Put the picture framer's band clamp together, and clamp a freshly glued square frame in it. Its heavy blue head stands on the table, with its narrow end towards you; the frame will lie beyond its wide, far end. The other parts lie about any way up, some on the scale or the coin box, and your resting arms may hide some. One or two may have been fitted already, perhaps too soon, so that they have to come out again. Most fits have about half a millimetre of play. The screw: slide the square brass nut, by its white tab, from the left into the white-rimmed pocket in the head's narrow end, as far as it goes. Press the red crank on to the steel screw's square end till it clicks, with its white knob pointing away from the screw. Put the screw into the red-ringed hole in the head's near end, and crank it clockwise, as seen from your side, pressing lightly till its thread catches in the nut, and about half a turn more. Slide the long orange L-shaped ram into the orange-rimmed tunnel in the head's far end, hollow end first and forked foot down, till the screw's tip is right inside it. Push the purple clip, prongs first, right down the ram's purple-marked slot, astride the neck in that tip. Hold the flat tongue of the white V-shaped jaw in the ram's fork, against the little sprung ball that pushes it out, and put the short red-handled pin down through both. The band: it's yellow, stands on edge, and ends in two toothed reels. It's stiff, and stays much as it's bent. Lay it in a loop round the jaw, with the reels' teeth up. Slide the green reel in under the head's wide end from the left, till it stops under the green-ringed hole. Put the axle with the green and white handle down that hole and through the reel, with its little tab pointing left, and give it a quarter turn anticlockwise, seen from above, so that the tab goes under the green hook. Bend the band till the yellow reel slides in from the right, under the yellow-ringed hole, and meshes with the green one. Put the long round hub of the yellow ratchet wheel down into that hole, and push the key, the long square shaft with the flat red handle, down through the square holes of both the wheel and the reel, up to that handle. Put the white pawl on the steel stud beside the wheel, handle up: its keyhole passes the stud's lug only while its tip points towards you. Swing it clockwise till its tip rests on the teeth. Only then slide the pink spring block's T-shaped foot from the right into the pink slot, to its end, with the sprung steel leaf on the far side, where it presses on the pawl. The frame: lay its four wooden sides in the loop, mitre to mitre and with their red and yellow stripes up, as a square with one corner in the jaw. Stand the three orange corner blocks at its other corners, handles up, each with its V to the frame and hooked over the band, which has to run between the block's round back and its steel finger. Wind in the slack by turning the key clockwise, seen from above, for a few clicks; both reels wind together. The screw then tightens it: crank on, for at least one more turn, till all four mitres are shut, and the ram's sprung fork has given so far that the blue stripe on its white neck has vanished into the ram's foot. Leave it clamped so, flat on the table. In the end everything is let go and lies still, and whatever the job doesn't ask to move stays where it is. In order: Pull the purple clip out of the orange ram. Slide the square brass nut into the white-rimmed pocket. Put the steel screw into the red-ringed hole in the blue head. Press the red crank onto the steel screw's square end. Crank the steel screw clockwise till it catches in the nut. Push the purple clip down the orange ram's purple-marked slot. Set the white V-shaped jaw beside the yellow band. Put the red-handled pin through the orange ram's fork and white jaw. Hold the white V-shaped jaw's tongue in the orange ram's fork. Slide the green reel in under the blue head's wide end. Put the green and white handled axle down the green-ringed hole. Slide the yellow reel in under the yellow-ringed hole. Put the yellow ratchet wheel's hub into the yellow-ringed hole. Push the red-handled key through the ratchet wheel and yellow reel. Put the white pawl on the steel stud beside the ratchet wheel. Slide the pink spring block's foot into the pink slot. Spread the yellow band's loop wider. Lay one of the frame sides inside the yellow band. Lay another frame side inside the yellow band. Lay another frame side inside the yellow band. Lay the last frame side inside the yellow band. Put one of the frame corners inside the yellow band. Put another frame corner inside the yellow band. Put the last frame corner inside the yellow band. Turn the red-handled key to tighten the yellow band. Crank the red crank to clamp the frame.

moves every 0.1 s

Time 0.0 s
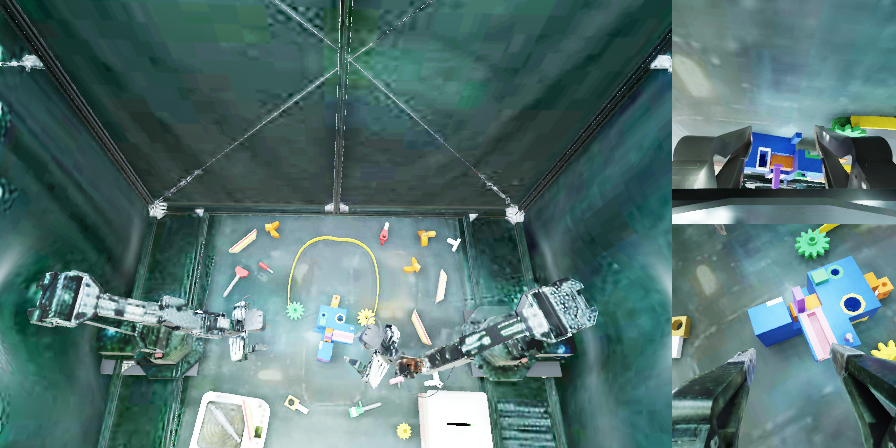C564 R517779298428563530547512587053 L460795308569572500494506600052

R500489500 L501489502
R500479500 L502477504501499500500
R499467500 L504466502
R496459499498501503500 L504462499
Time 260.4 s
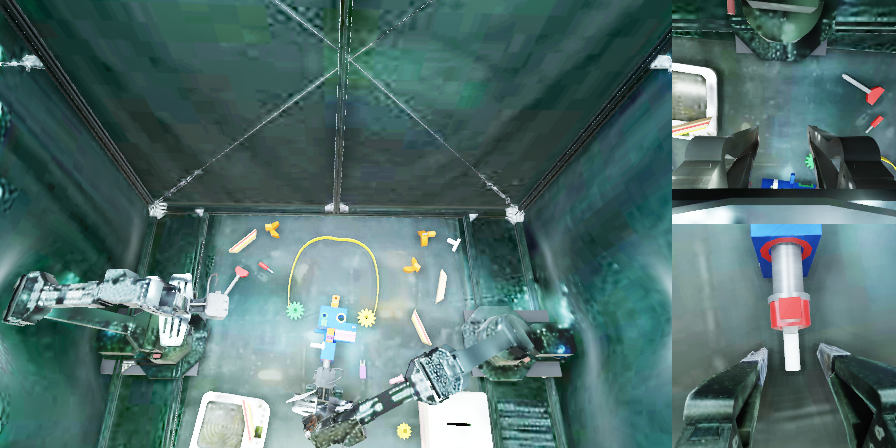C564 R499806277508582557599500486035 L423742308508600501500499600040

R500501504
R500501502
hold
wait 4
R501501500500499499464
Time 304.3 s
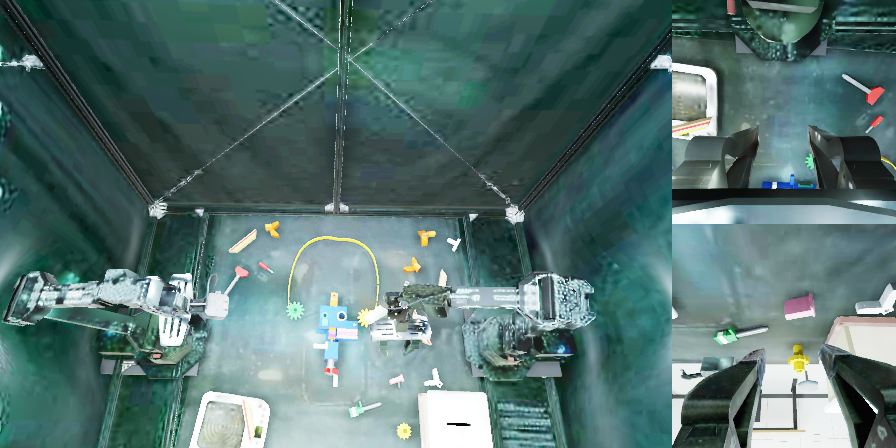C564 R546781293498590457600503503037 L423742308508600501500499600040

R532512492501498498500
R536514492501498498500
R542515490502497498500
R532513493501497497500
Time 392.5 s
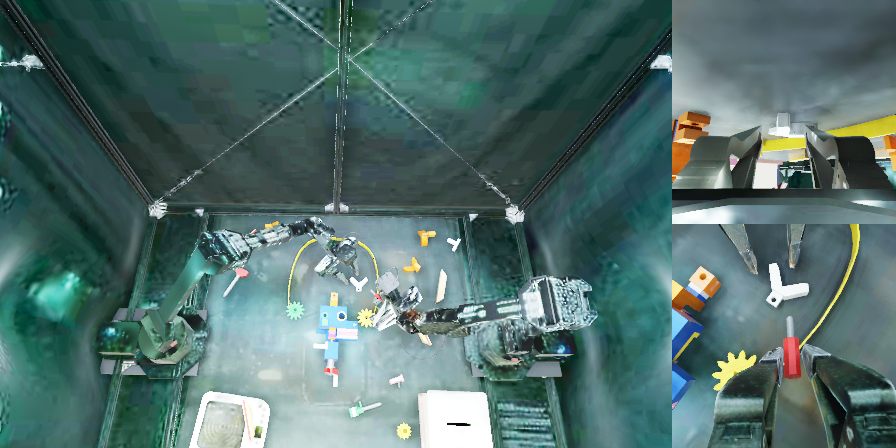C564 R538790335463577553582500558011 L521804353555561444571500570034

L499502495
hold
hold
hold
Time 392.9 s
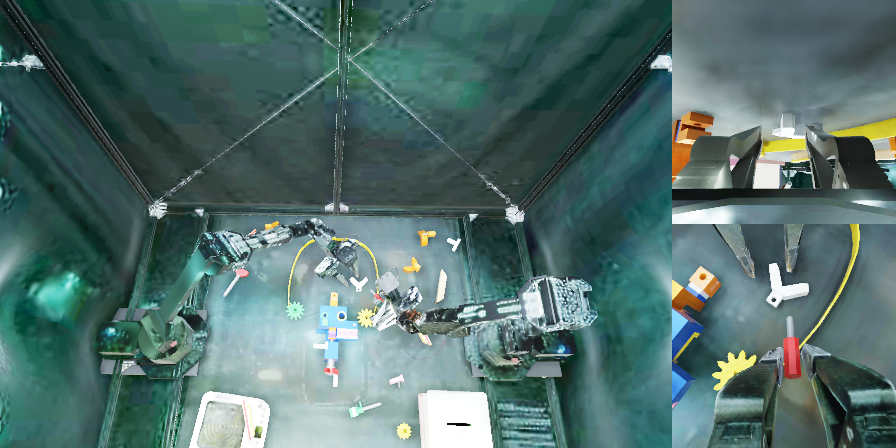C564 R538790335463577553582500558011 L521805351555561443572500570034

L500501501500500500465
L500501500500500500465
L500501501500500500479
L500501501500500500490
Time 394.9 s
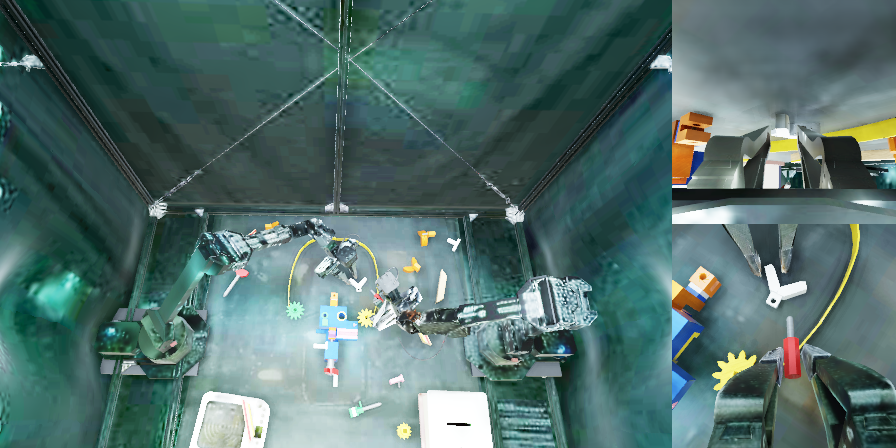C564 R538790335463577553582500558011 L521805352555562443572500570021

L501512497
L501511496
L500510496
L500508496
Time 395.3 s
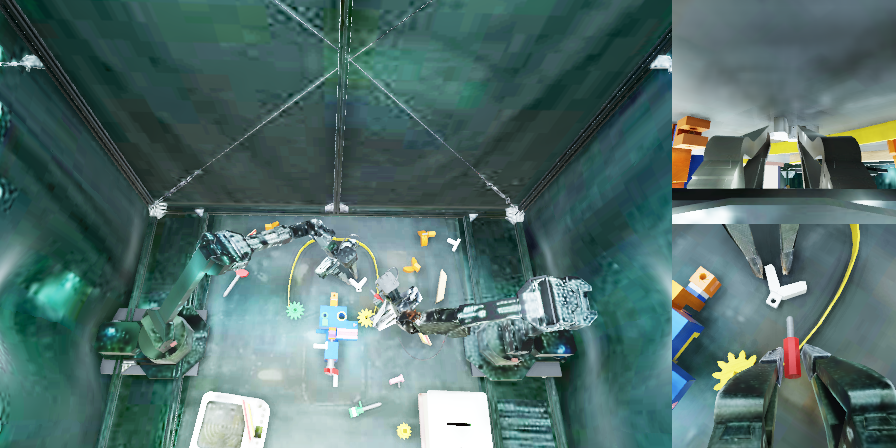C564 R538790335463577553582500558011 L521806352555561444572500570021

L500508496
L499508496
L499508496
L499508496
L499508496
L499508496
L499507496
L500504497
L499503499
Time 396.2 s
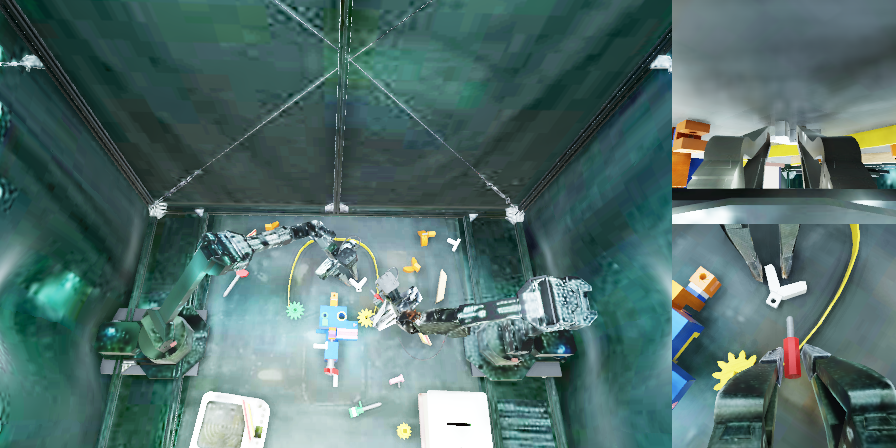C564 R538790335463577553582500558011 L521807351555561443572500570021

L499504499
L499503499
L498504499
L499503499
L499503499
L499503499
L499503499
L499503499
L499503499
L499503499
L499502499
L499501500500500501479
L499501500500500501479
L499501499500501500490
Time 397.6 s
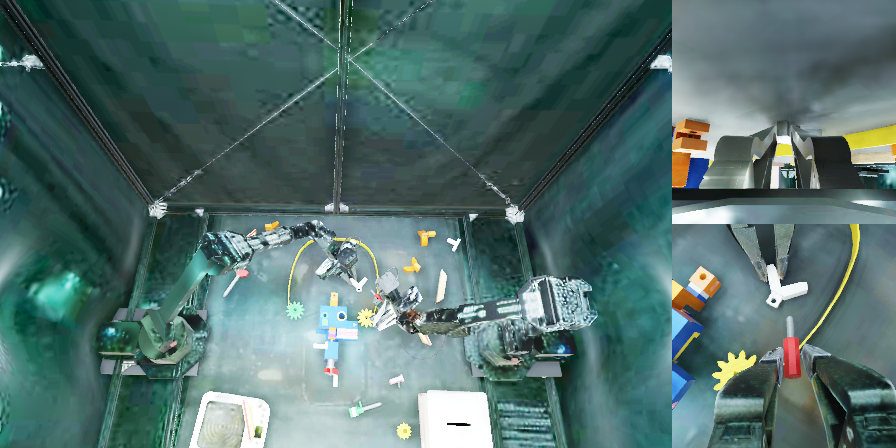C564 R538790335463577553582500558011 L522807351555561443572500570010

L499501500500501500490
L499501500500500501490
L499502500
hold
L499502500
L499502500
hold
L499502500
L499502500
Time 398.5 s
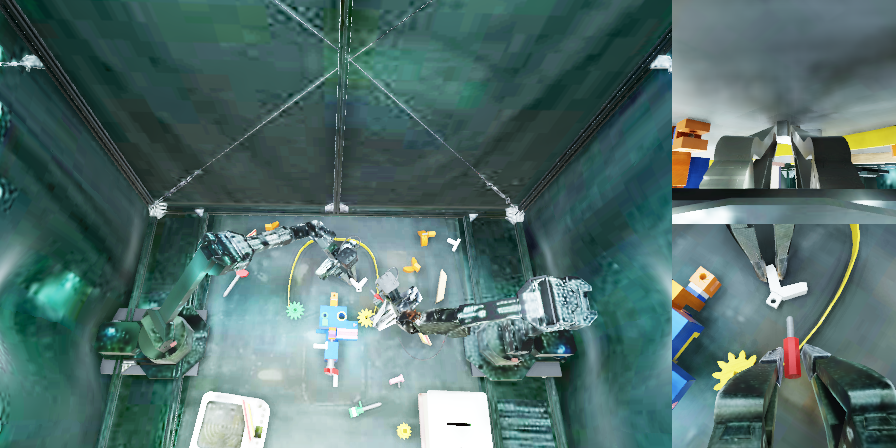C564 R538790335463577553582500558011 L521807351555561443572501570010

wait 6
R500498497498497499490
R500498494496494497490
R498495491493491498490 L499490500
R496493491492490500490 L499478500
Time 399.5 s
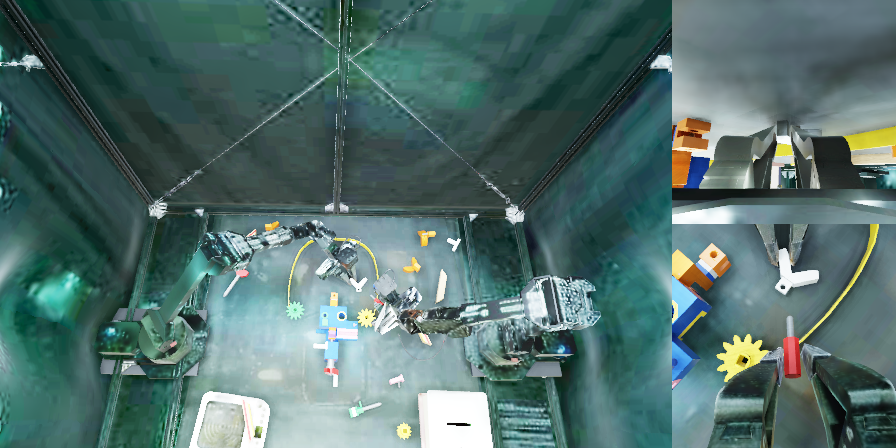C564 R538790332462581545575499566011 L521806350554562443572502570010

R493492491491489503490 L488470504501503499490
R492493490492487504490 L477465510501505498490
R495495494494492504490 L481468511501503497490
R496497495495493505490 L474475516501503497490
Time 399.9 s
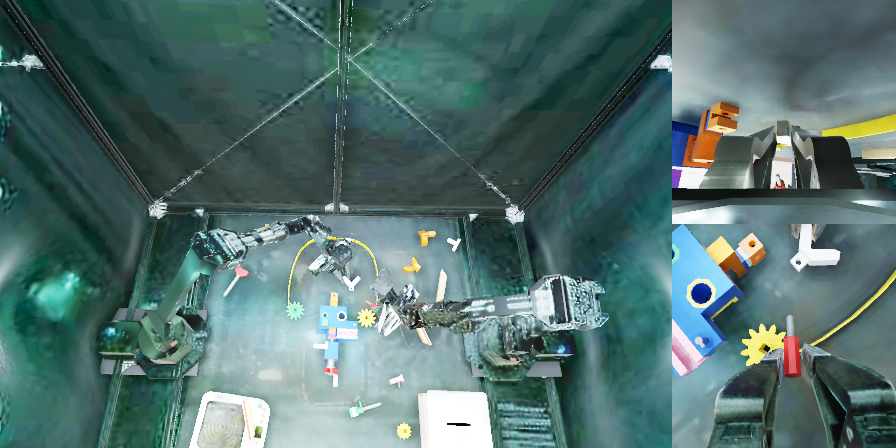C564 R535789328453582532564506576011 L515801351549562439576504565010

R496497495495492506490 L467481514501504497490
R495496495496491506490 L465481514501505497490
R493497495497489509490 L475493505501502497490
R491497495497488512490 L485505495500501497490
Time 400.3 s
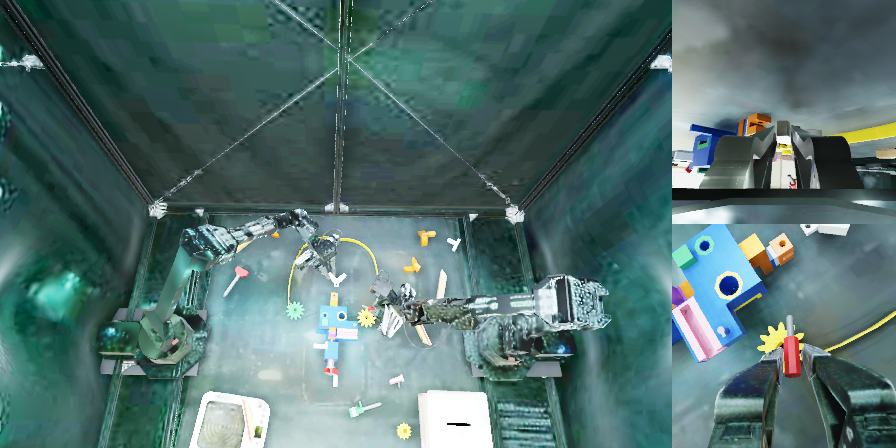C564 R532788325443579522552513585011 L504801353546562437579503561010

R489496498499488515490 L494504493500500497490
R489497501500489517490 L500495497500499497490
R491499506504491517490 L502491500501499497490
R493501510505495518490 L502490502501499497490
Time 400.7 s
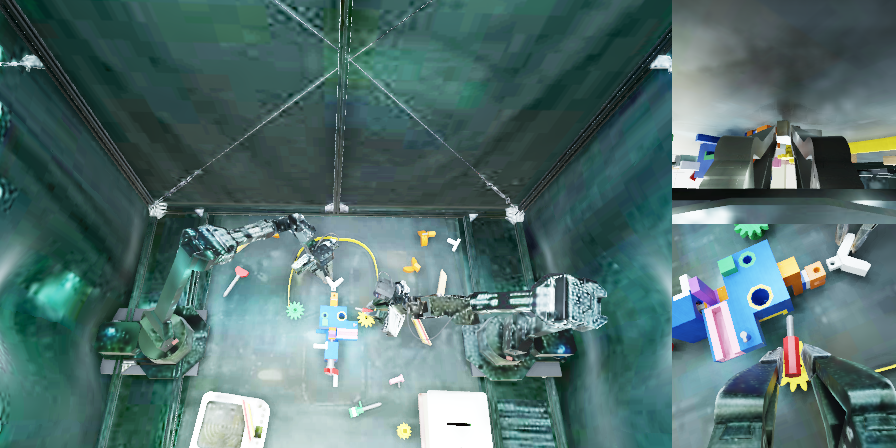C564 R528787325427566513533517593011 L503804351546562437579504561010

R495502516505501517490 L503489502501500497490
R499504520506502516490 L503489502501500497490
R503505523509503515490 L503488502501500497490
R507507524510504513490 L503488502501500497490
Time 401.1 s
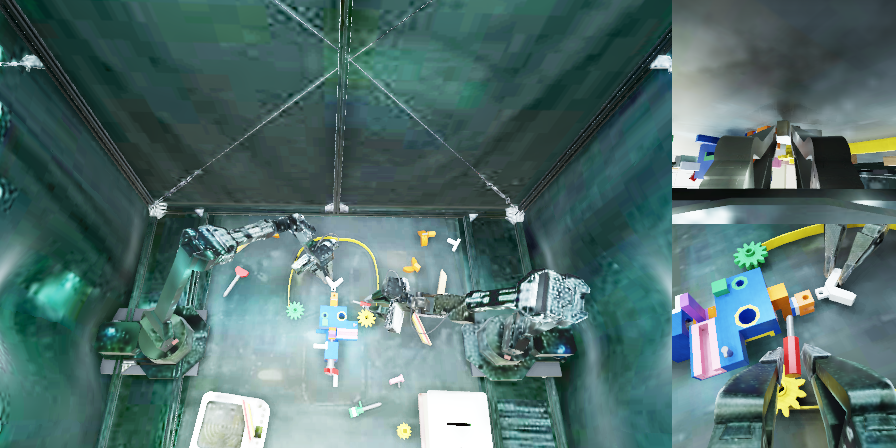C564 R527788330416552517529515595011 L503804351546562437579504561010

R509507522510505510490 L503488502501500497490
R510506520509506508490 L503489502500500497490
R510505517507505506490 L503489502500500497490
R509504514505504504490 L504488502501499496490
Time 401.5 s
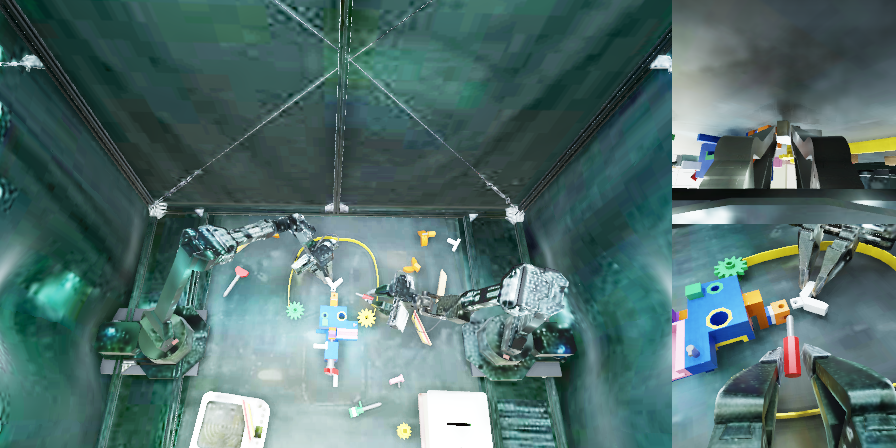C564 R530790335412540526531507595011 L502804351546562436579504561010

R509505512504504502490 L504488503501499496490
R509504510505504502490 L503489503501499497490
R509504510505504502490 L503489502
R509504510504504502490 L503489502
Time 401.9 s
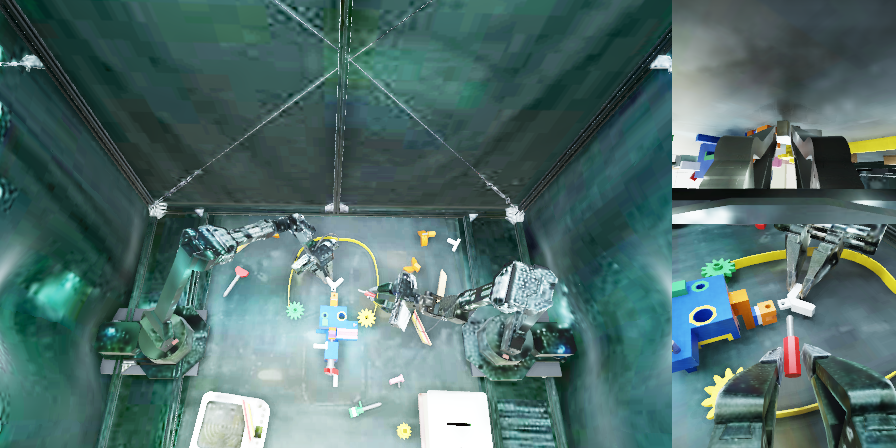C564 R531791338412536531534502594011 L503804351546562436579503561010

R509503510503504502490 L503489502
R507502508502503501490 L503489502
R506501506 L503489502
R505501504 L502490502
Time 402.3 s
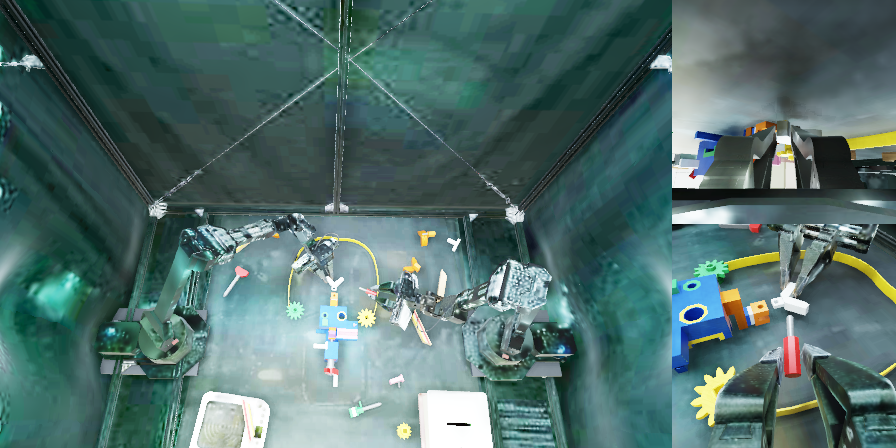C564 R532792340412534533535500594011 L503802351547562437579502561010

R505501504 L501493502
R505501504 L500497501
R505501504 L500498501
R505501503 L500498501
R505501503 L500498501
R505501503 L500498501
R504501503 L500498501
R504501503 L500498501
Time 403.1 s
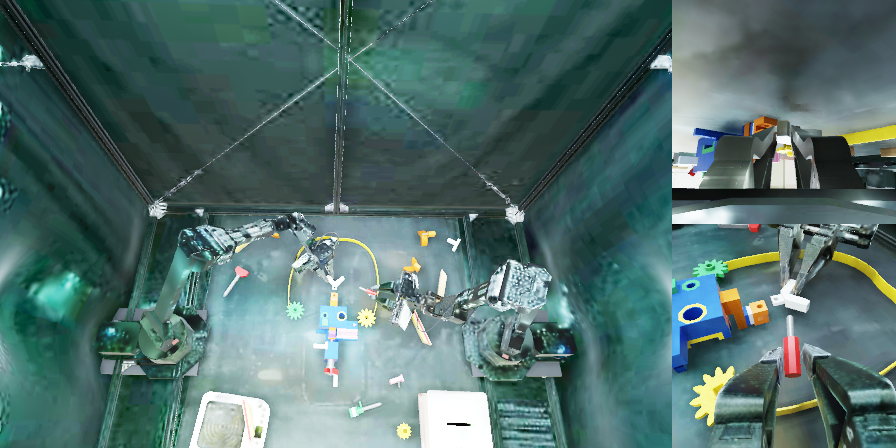C564 R532792340412534533535500594011 L504801351548561437579501561010

R504501503
R504501503
R504501503
R504501503
R504500503 L500504500
R504500503 L500507499
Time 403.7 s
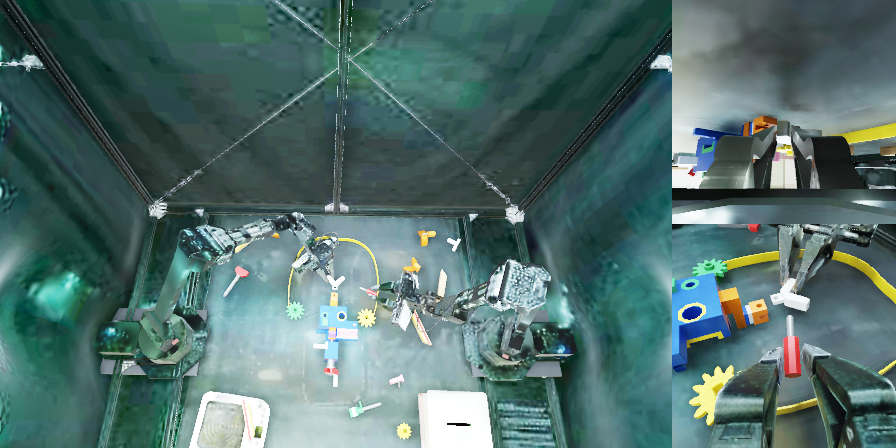C564 R533792340412534533535500594011 L504801351548561437579500561010

R503500503 L500508499
R503500503 L500511498499499500490
R503500503 L499513498
R503500503 L499515498
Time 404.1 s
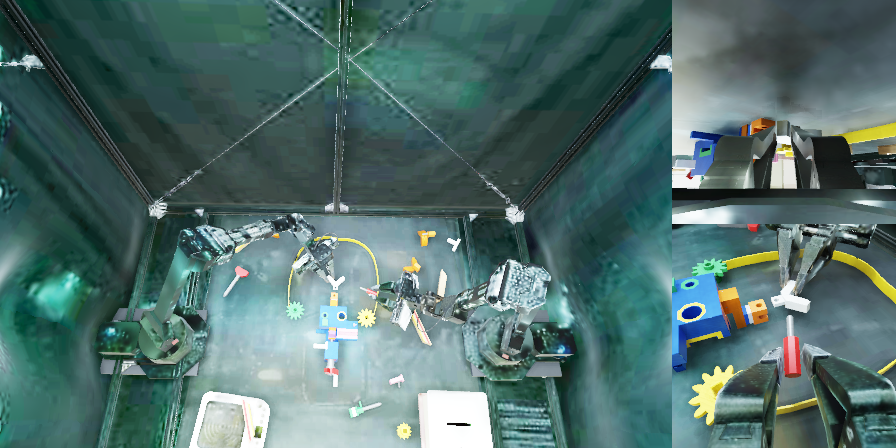C564 R533792340412534533536500593011 L504802351550561438579499562010

R503500503 L498514498
R503500503 L498512498498499502490
R502500502 L499510498
R502500501 L499509498
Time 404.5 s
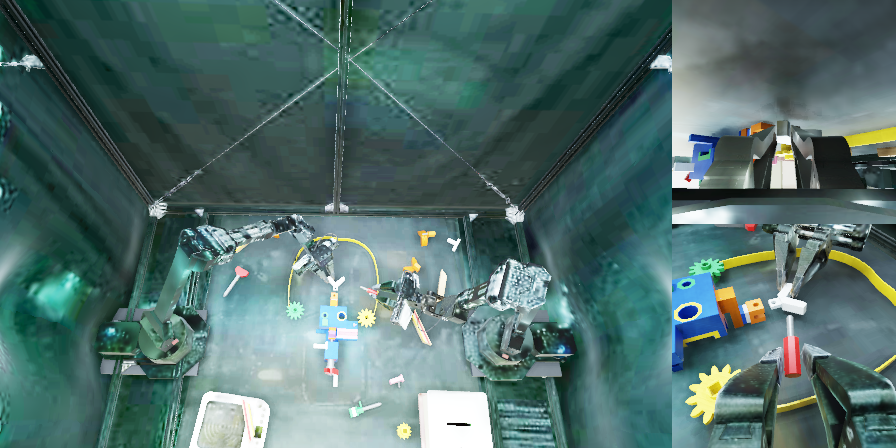C564 R533792341413534534536500593011 L504803351550561438578499562010

L498509498
L498509498
L498509498
L498509499
L498509498
L498509499
L499509498
L498509499
L499509498
L498509499
L499508498
L498509499
L499509498
L498509499
L499508498
L498509499
L499508498
L498509499
L499509498
L498509499
L499508498
L498509499
L499509498
L498509499
L499508498
L498509499
L499509498
L498509499
L499508498
L498509499
L499509498
L498509499
L499508498
L498509499
L499509498
L498509499
L499508498
L498509499
L499509498
L498509499
L499508498
L498509499
L499508498
L499508499
L499508498
L499508499
L498509499
L499508499
L499508499
L499508498
L499508499
L498509499
L499508499
L499508499
L499508498
L499508499
L499508499
L499508499
L498511498
L498514498
L497514498
L498511498
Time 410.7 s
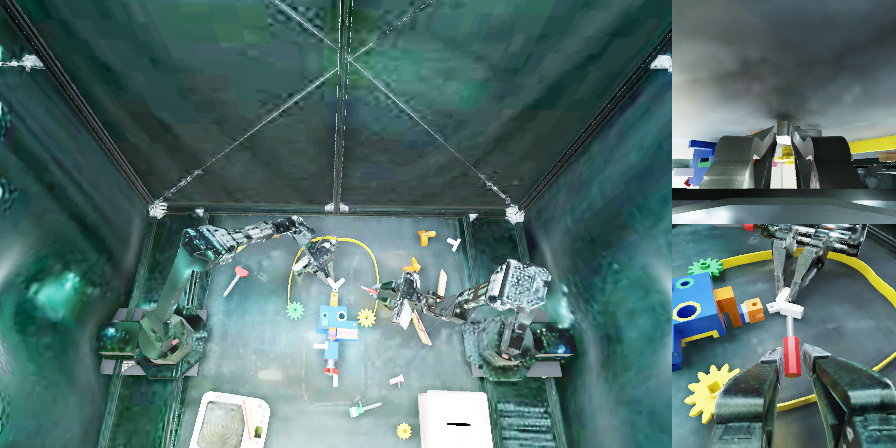C564 R534792341413534534537500593011 L504805351550561438578500563010

L498509498
L499503499
L500498500
hold
